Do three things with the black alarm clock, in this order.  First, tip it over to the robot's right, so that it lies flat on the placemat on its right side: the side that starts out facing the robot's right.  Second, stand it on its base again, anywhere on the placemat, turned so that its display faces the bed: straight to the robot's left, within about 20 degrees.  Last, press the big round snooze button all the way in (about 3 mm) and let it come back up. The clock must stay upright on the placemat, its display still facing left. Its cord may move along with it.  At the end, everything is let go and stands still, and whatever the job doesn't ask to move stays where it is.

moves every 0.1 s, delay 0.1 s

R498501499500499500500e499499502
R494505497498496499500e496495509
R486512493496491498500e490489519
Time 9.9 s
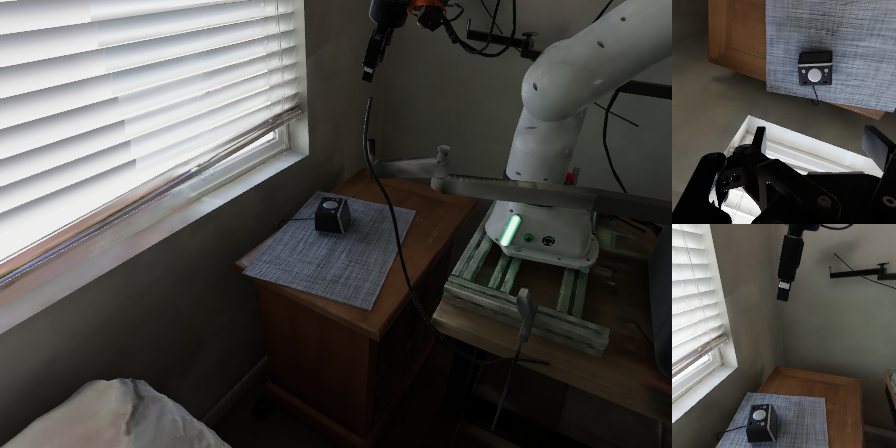C534 R518565488481594529469522407086e637485417

R477521489494484497500e481481531
R468530484491479496500e471475543
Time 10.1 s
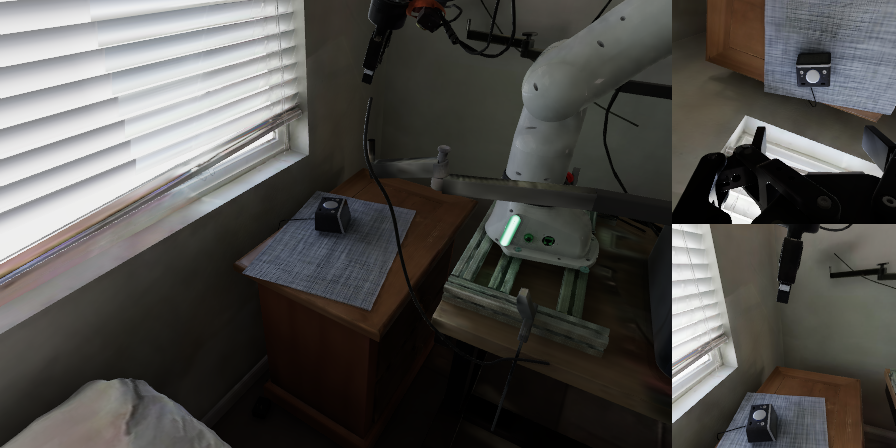C534 R517566487480594527474521406086e636483419

R462539481490475494500e458471553
R457548479489472493500e444469559
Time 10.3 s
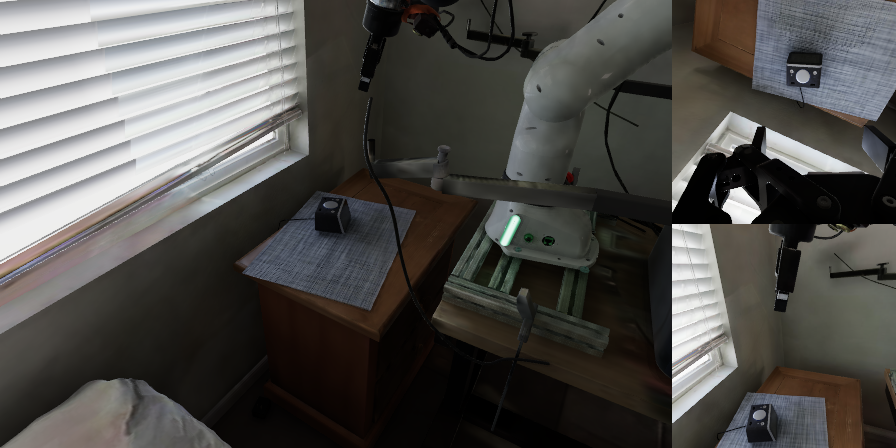C534 R512574483480596519489517402086e631479427

R454556479489469491500e429470561
R455566481490467490500e414474558
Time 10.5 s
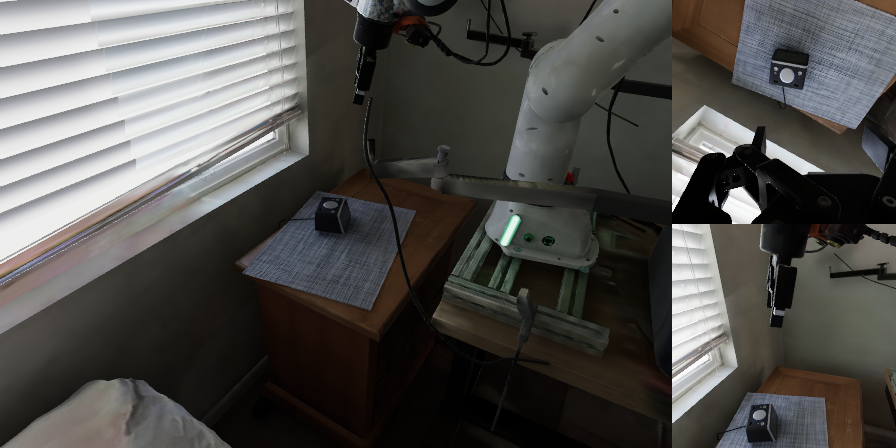C534 R508579480480597513501513401086e626476433

R457575484492466488500e401481552
R462583488495466487500e390490542
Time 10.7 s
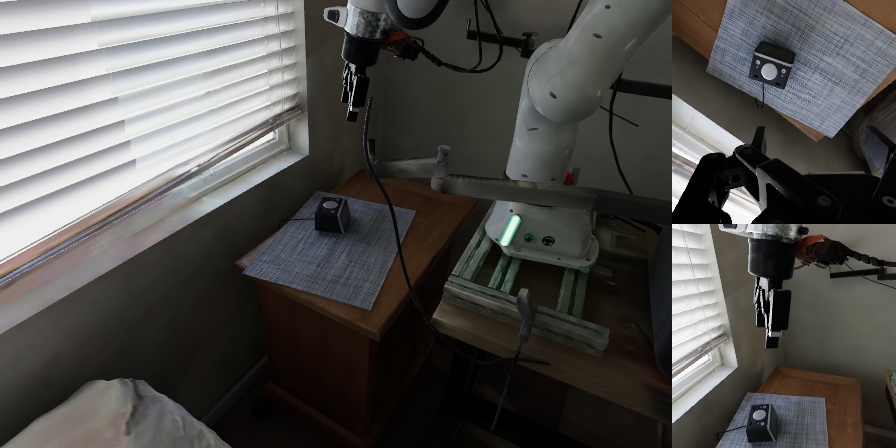C534 R503592476485599504524507403086e612472442

R468589494499465487500e383499530
R474593501502465486500e380510516
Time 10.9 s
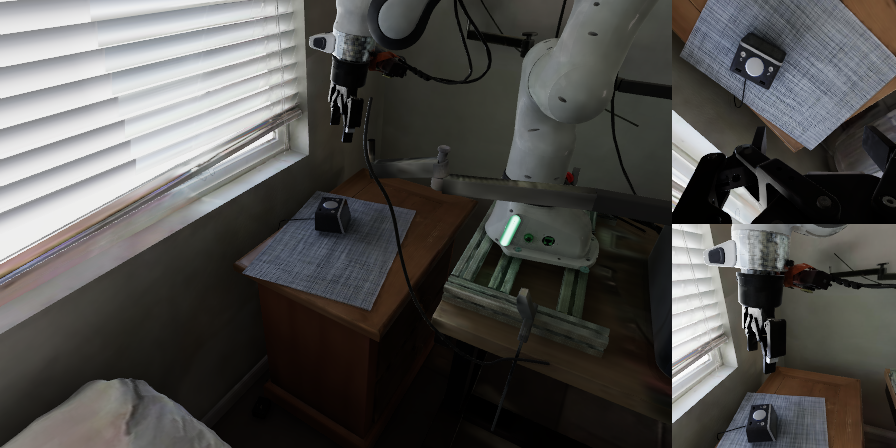C534 R500602474490599501536505407086e601472445

R481593509506464486500e381520502
R486591516509464486500e386530490
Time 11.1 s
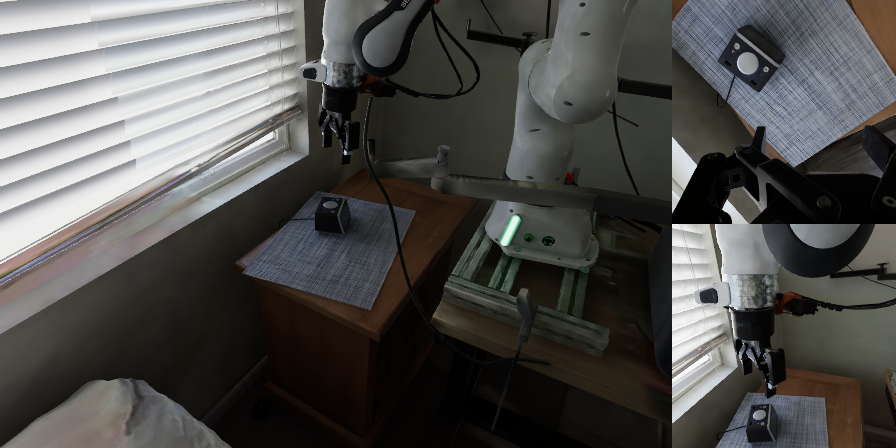C534 R499615474496600502552503415086e586473447

R489585525512463486500e392538476
R491576534516462487500e400545462
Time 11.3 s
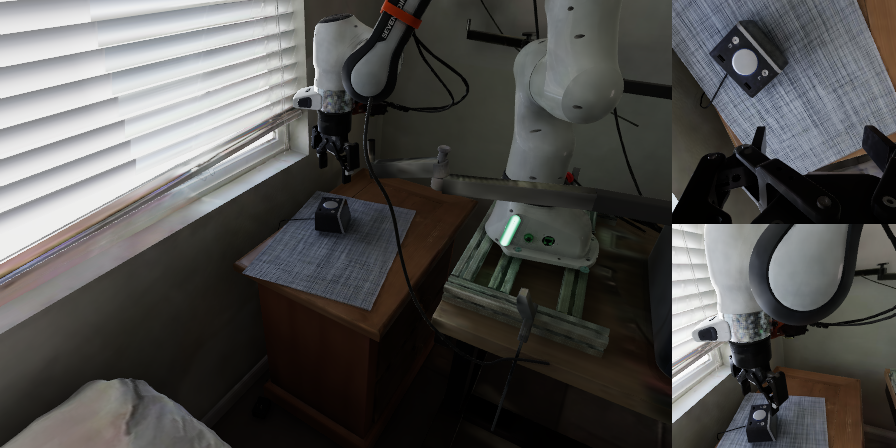C534 R499631476504600507571502429086e568478445

R490563542518464488500e413549454
R488550546519465489500e427551450
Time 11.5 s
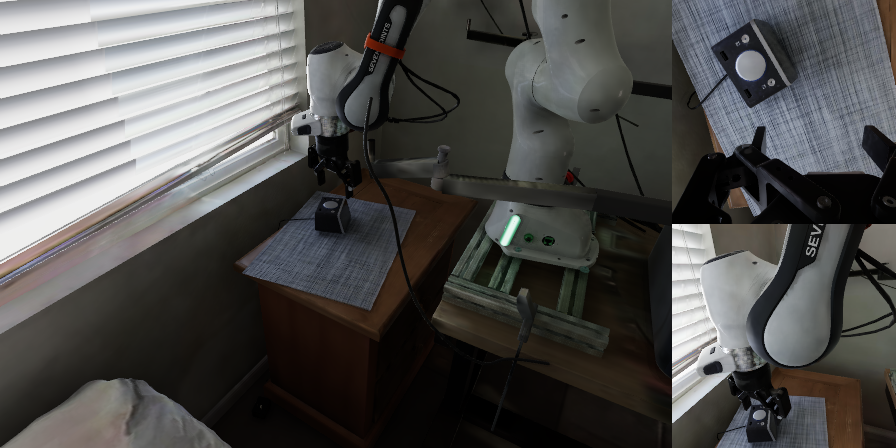C534 R500640481508598516583502444086e556484440

R486537547519468490500e440550450
R484526545518471491500e453547453
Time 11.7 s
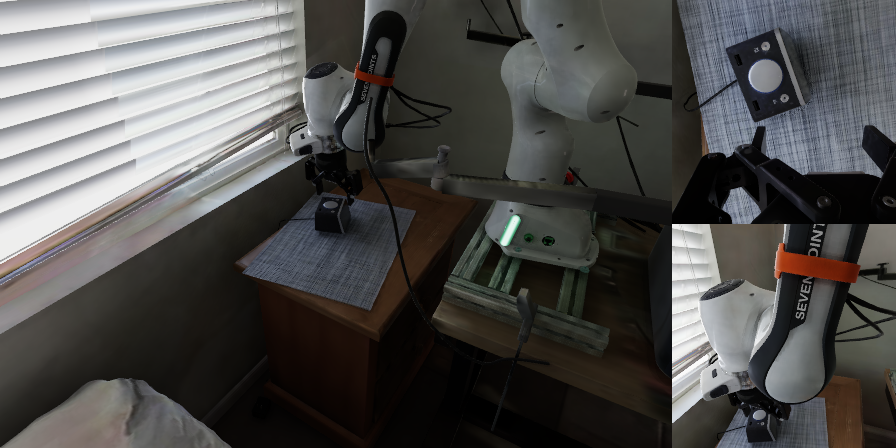C534 R500645486510597523589502454086e549489435

R483516539516475492500e464542457
R484509532514480494500e474534464
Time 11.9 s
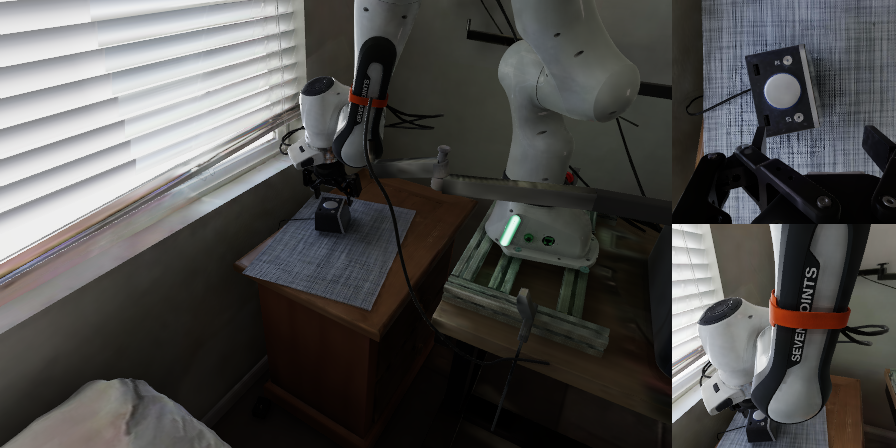C534 R498649492511594533595500469086e542496428

R486504523510485496500e483525473
R489501515507491498500e490516483
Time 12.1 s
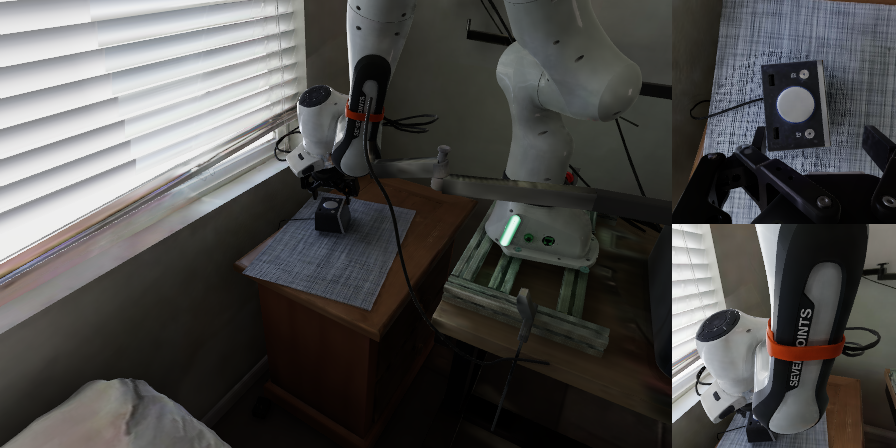C534 R497650495510592538597499475086e540499425

R491498510504495500500
R492497507502497501500
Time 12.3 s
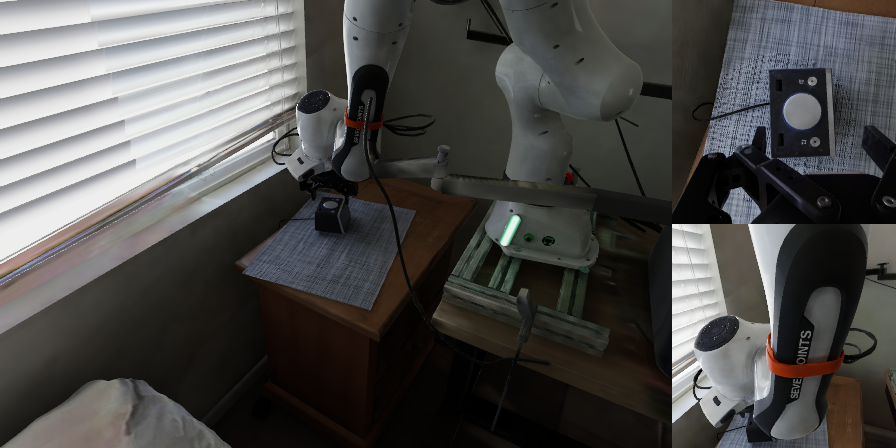C534 R497650496510591540597499477086e539500424

R493496505
R494496504
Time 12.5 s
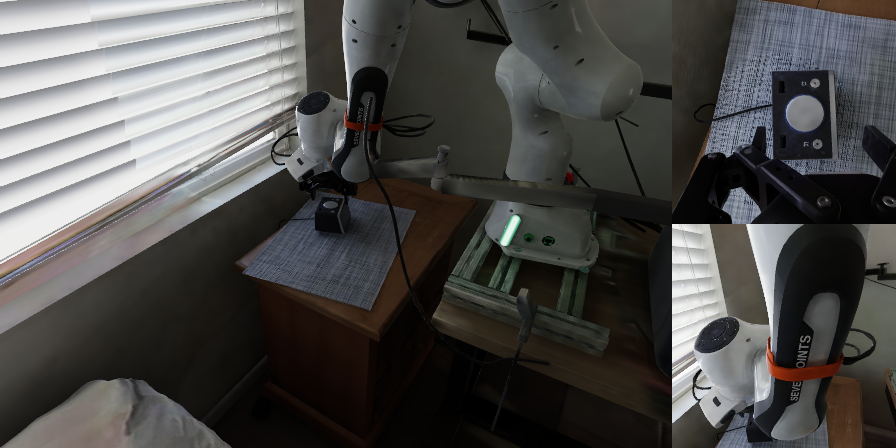C534 R496650496510591540597499478086e539501424

R494496504
R496497503
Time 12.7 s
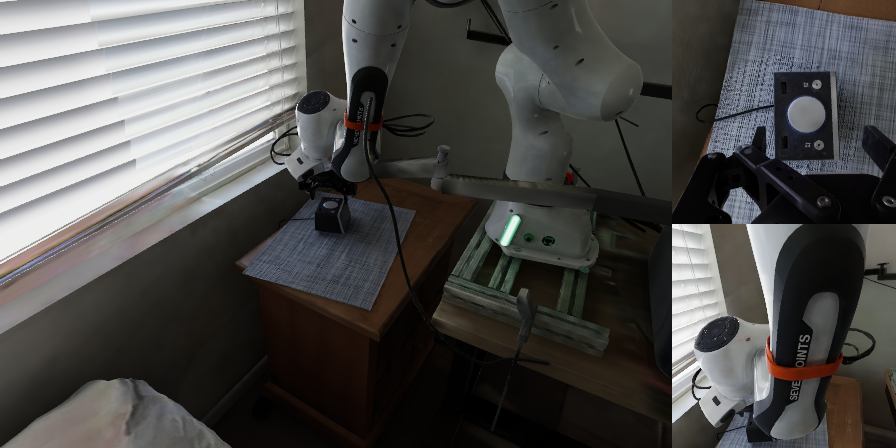C534 R496650497509591540598500478086e539501424

R497498501
hold
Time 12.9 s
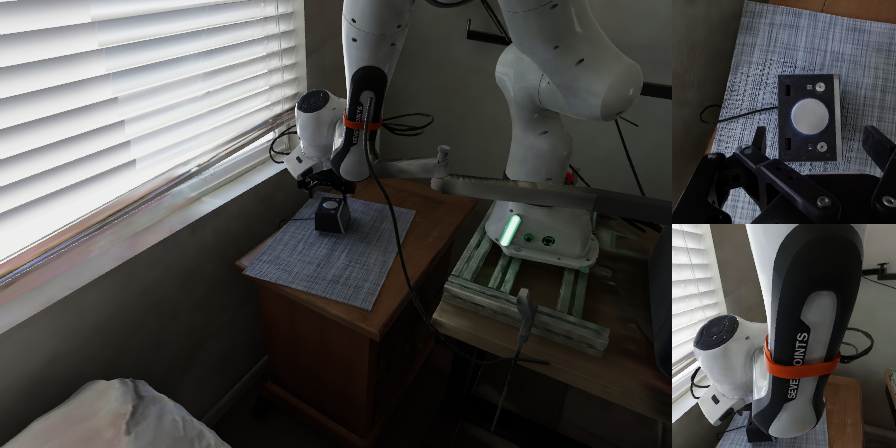C534 R495649497509591541598500479086e539501424

hold
hold
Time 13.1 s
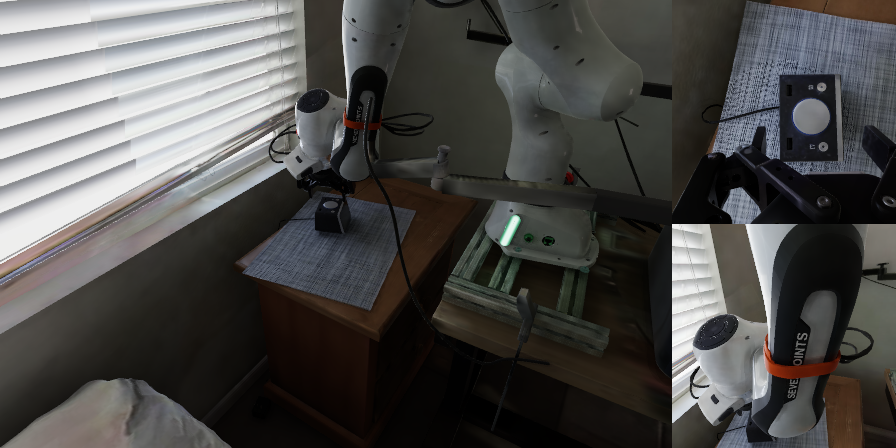C534 R495649497508591541598500479086e539501423

hold
hold
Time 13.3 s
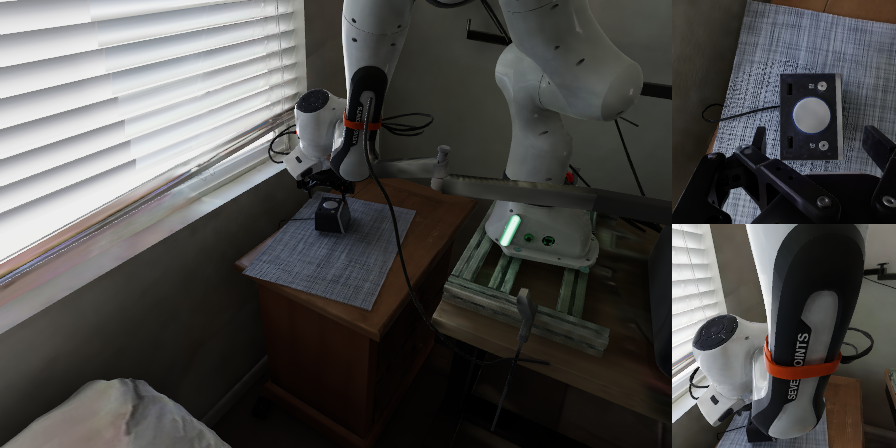C534 R495649497509591541598500479086e539501423

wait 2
R500509506
R499518511
R499526514
R500531515
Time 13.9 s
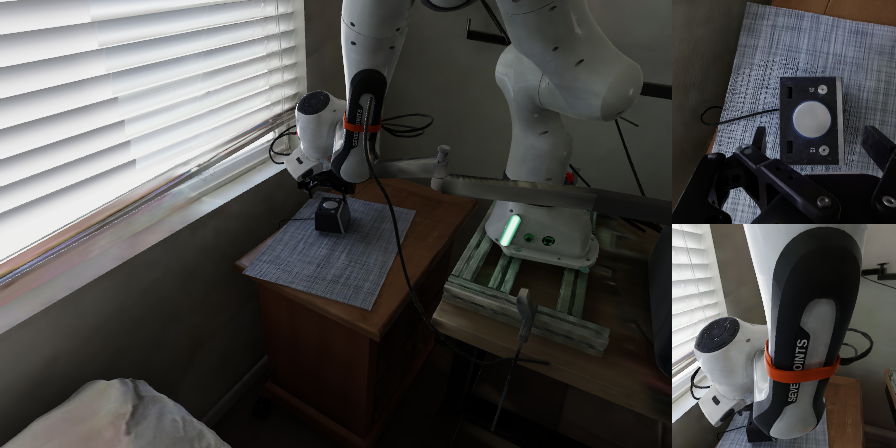C534 R495651499508590542598500480086e537503424

R499527512
R501524508
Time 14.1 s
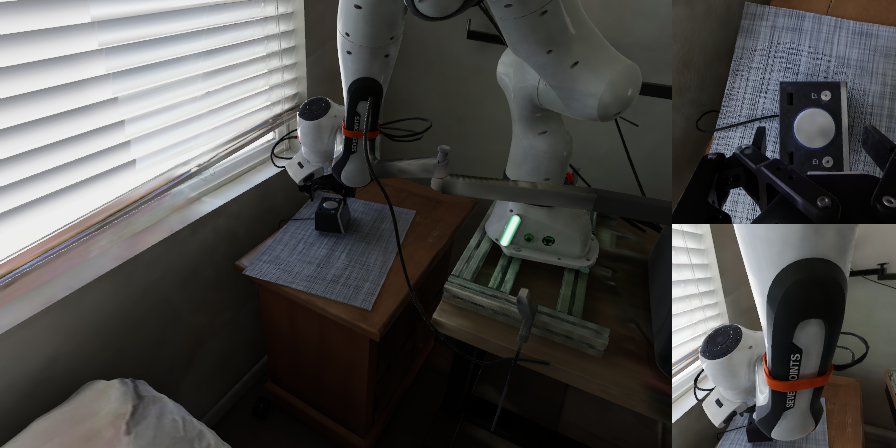C534 R496655501509590542598500479086e534506425

R501520504
R502518501
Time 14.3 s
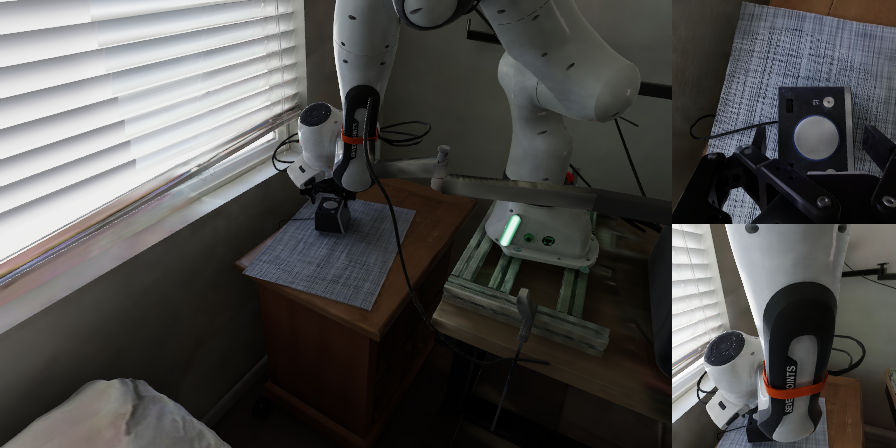C534 R496658503509590543598500480086e532509426

R502515500
R502514500
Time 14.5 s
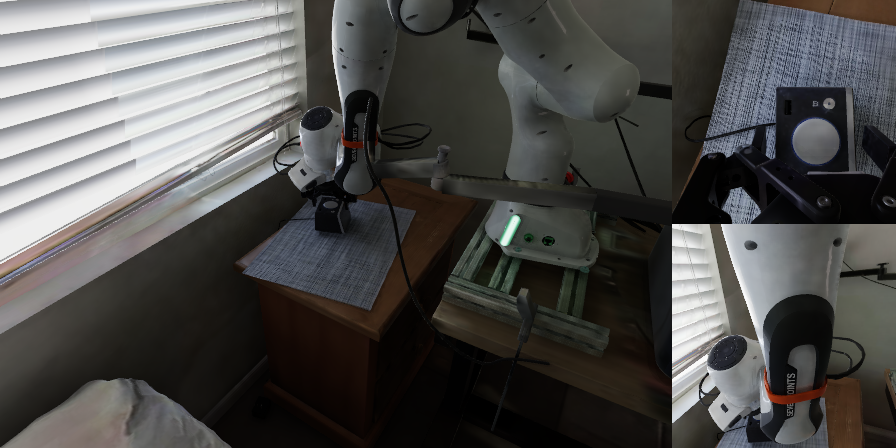C534 R497660503509590543598500480086e531510426

R501513500
R501513500
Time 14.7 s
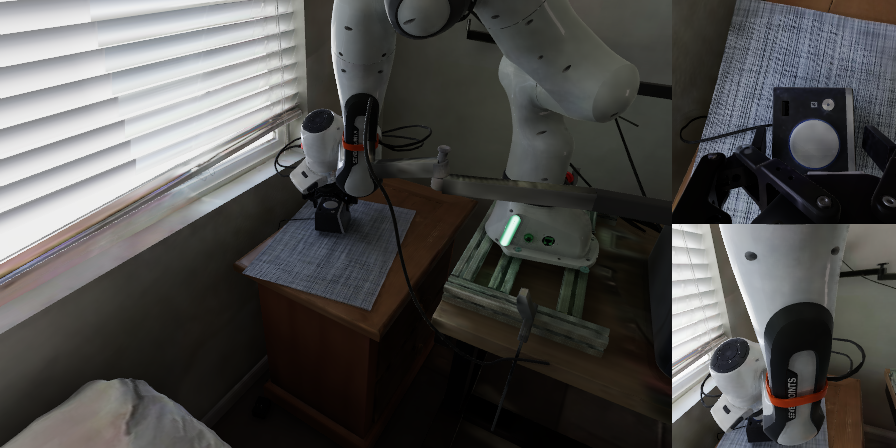C534 R498661503509590543598499481086e531511427

R502513501
R501511500
